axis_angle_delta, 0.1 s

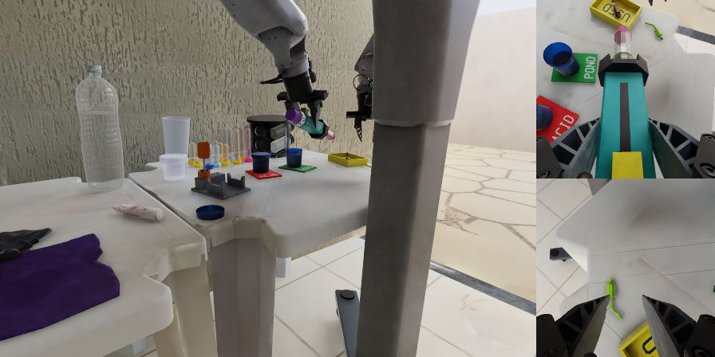R 282 -288 99, -28 39 -88, 81 59 0, 32. L 297 -23 160, 9 -42 -90, -97 -24 2, 40. Camera -316 613 254, 75 -61 -27, -63 -78 -1

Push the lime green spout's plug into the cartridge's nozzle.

right position: -1.7 -1.8 -4.3; rotation: 0.44 0.30 0.85 2.9; gripper: 3.2
left position: 0.0 0.0 0.0; gripper: 0.0
